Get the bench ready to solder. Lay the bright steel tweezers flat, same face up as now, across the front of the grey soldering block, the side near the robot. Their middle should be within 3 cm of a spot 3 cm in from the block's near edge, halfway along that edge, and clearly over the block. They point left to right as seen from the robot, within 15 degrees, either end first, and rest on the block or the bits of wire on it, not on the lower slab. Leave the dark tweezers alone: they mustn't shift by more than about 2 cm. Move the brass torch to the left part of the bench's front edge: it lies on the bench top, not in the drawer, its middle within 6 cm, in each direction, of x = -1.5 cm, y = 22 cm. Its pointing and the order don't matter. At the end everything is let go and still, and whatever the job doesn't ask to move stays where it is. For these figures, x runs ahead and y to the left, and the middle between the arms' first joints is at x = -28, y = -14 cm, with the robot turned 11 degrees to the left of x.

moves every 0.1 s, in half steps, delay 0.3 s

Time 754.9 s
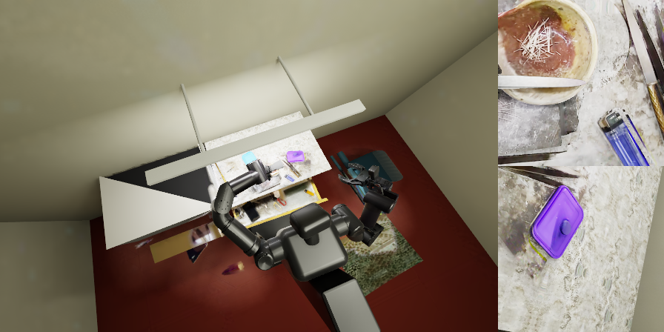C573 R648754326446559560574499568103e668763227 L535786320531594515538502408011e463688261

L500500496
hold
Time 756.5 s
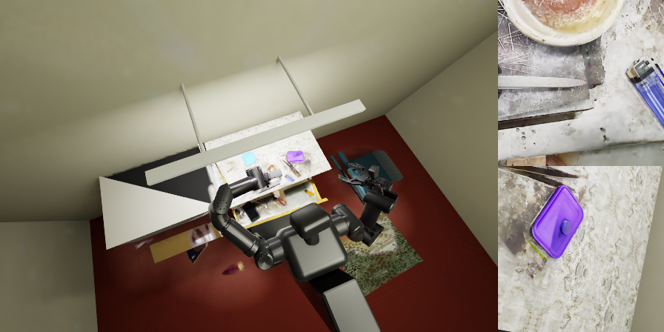C573 R648754326446559560574499568103e668763227 L536796312533594511531500405011e461691260

L501502498500500500515
L501502498500500500506
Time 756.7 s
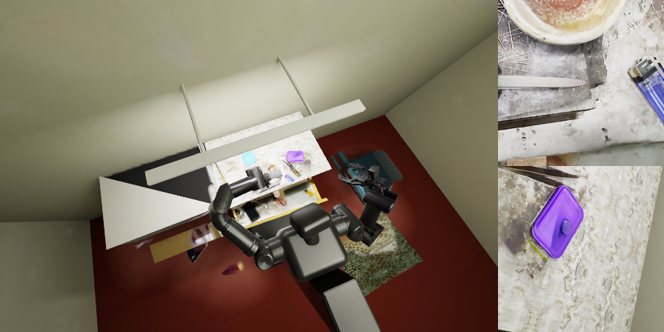C573 R648754326446559560574499568103e668763227 L535797312533594511531500405012e461692260

L501486498
L501468498
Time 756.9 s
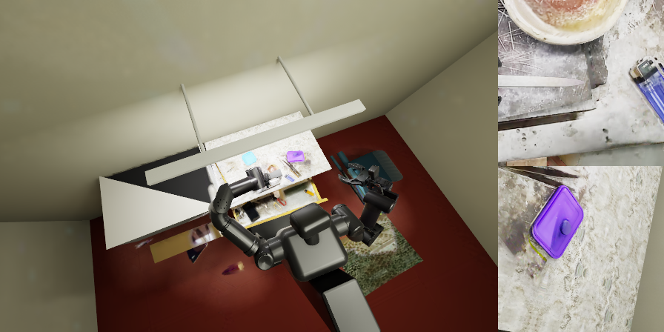C573 R648754326446559560574499568103e668763227 L535797312533594511531500405022e461692260

L489448506
L476438512
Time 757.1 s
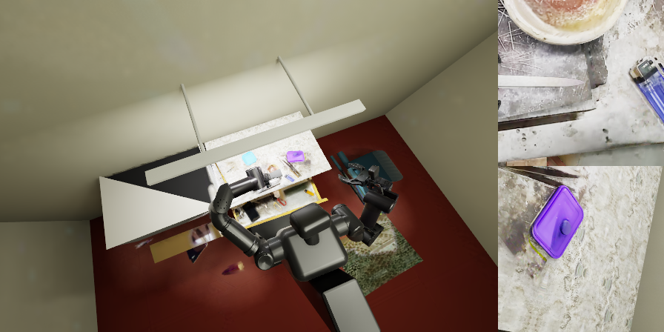C573 R648754326446559560574499568103e668763227 L536797312533594511531500405027e461692260

L463436517502498501505
L458434520502498501505
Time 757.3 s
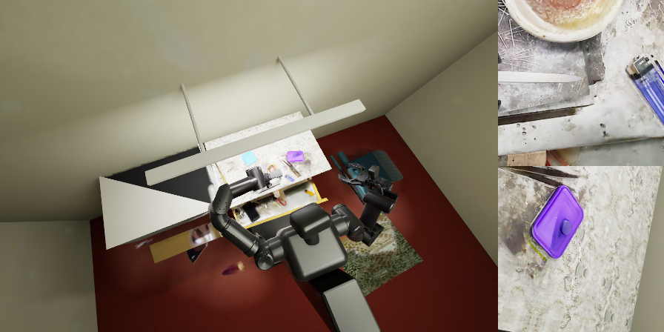C573 R648754326446559560574499568103e668763227 L535794311533594510531499405027e461690259

L473458515
L488482513
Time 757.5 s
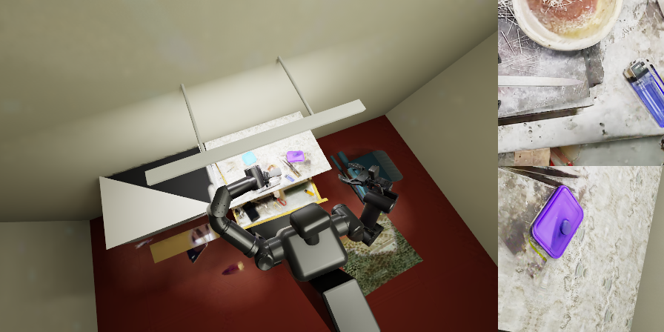C573 R648754326446559560574499568103e668763227 L533788312533594509531499405027e460687256

L497498503
hold
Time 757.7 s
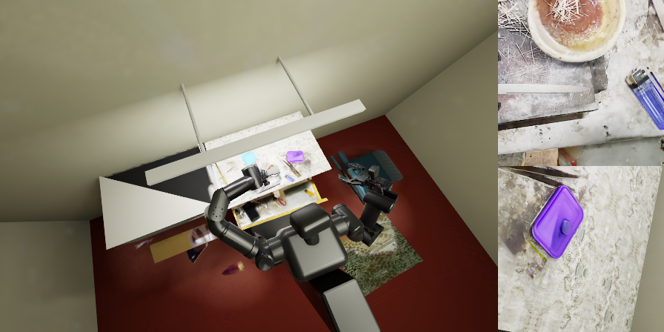C573 R648754326446559560574499568103e668763227 L529783313533594510531499405031e458684254

hold
L496498509502496501500e500500500
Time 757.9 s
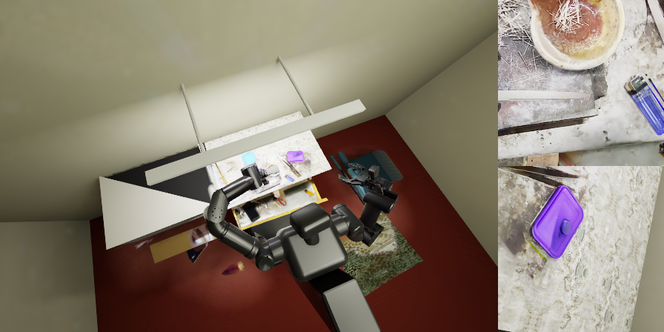C573 R648754326446559560574499568103e668763227 L529782314533594510532499405031e458684253

L487498532503484497500e498506499
L476500561504468491500e494512500
L454504589505450487500e491522501
L425508608508436486500e489528500
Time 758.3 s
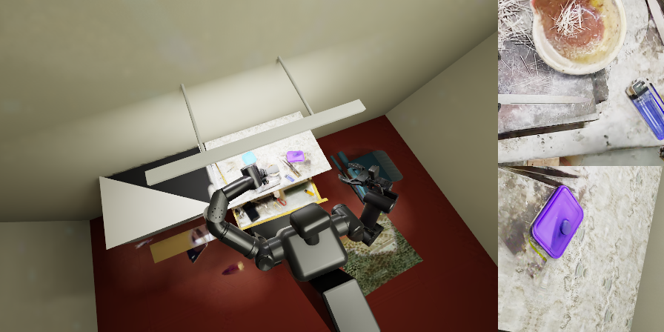C573 R648754326446559560574499568103e668763227 L528782315533594512534500406031e458684253

L392514619507426488500e487532499
L356520617504418489500e487536499
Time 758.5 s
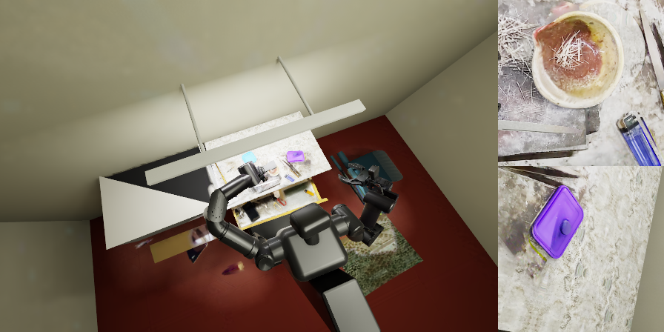C573 R648754326446559560574499568103e668763227 L525781323534592519547501412031e458685253

L329524604504410491500e486538497
L301532582500406494500e487538495
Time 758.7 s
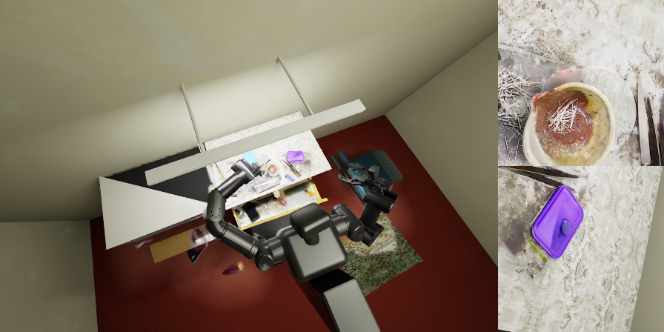C573 R648754326446559560574499568103e668763227 L517782334533590530567500426031e456688253

L287536553497408497500e487538495
L282538523496412500500e489536496
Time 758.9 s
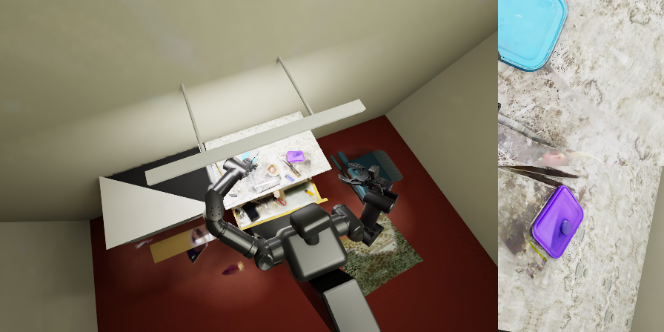C573 R648754326446559560574499568103e668763227 L501783347525588541586499449031e455691253

L293538495493418501500e490534494
L315536473491428501500e491530494
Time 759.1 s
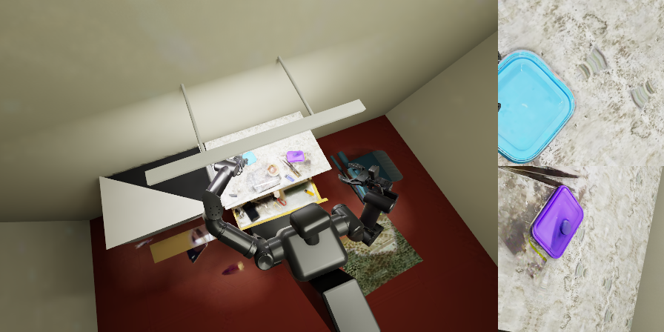C573 R648754326446559560574499568103e668763227 L481785354512587547598497481031e454694252

L351530464491440501500e493526495
L390524463493454501500e495520496
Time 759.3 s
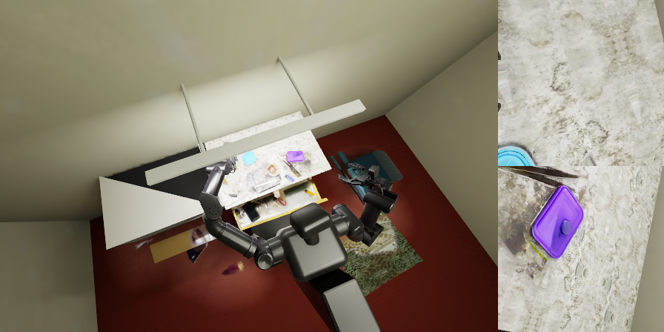C573 R648754326446559560574499568103e668763227 L464787356500588548600497505031e453697252

L437516475496474500500e497512497
L475510488497490501500e498506499
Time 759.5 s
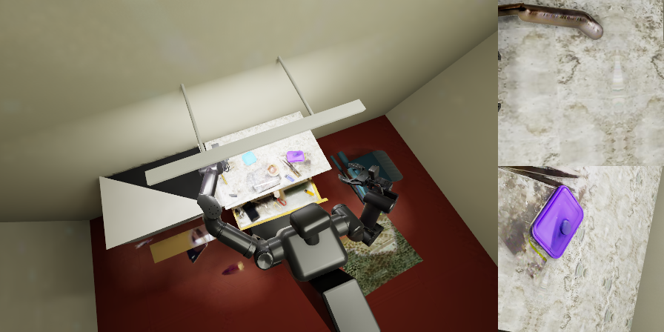C573 R648754326446559560574499568103e668763227 L441791353486590542593498536031e452700251

L495506496
L503504499
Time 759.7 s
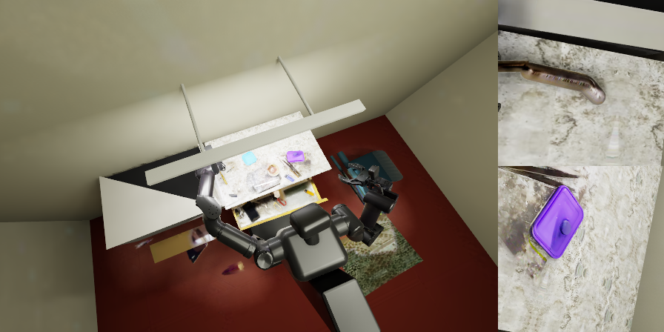C573 R648754326446559560574499568103e668763227 L432793350480590538587499549031e452702251

hold
hold
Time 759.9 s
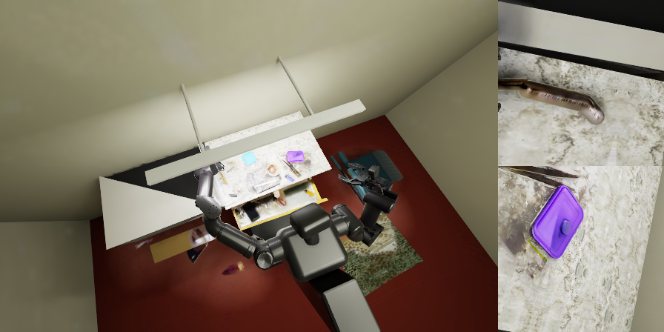C573 R648754326446559560574499568103e668763227 L430793349478590537586500551031e451702251

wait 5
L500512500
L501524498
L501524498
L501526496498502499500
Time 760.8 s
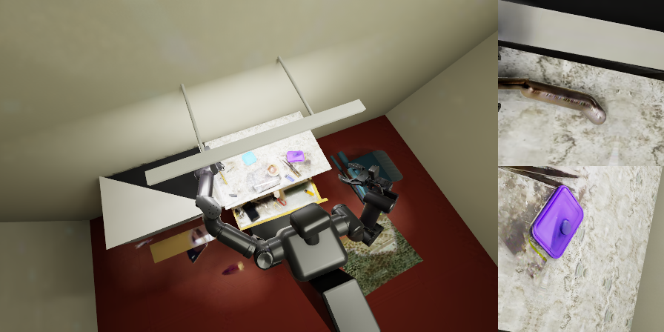C573 R648754326446559560574499568103e668763227 L430794349478590537586500551031e451703251

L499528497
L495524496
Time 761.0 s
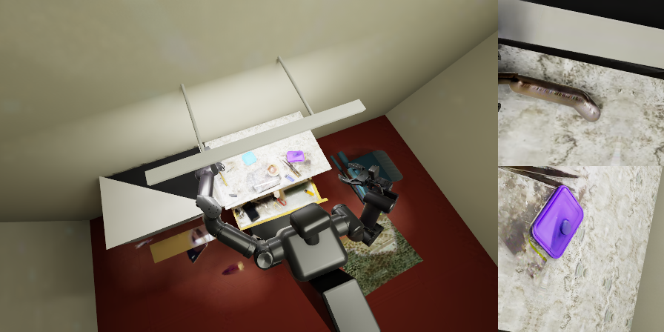C573 R648754326446559560574499568103e668763227 L430795349478590537586500551031e452703251

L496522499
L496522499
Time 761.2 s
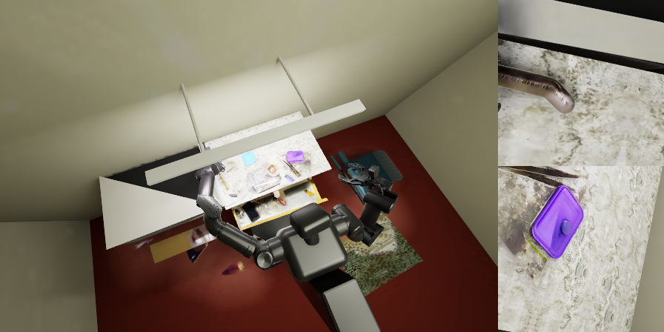C573 R648754326446559560574499568103e668763227 L431798349479591537586499550031e452705251

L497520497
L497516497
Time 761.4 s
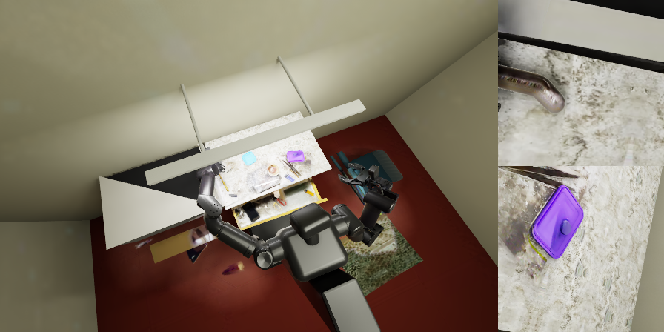C573 R648754326446559560574499568103e668763227 L430800349479591537586500550031e452706252

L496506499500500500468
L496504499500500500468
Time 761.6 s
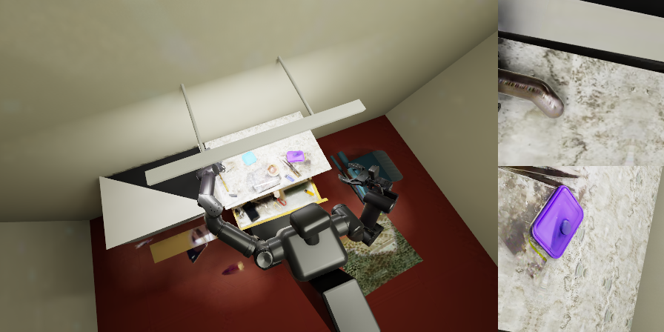C573 R648754326446559560574499568103e668763227 L430802349479591537586500551032e452706252

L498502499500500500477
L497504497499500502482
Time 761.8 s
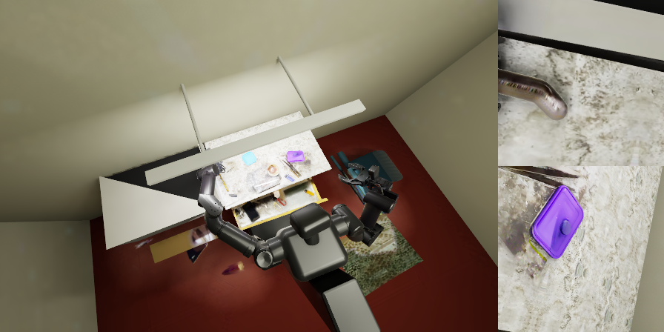C573 R648754326446559560574499568103e668763227 L430803349479591537586500550032e452707252

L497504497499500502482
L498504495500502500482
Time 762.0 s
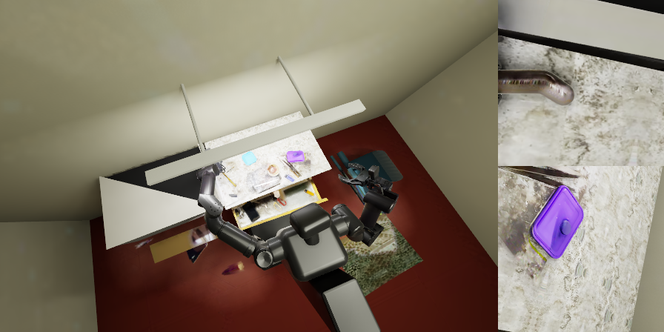C573 R648754326446559560574499568103e668763227 L430803349479591537586499550018e452707252

L498496495
L498490495
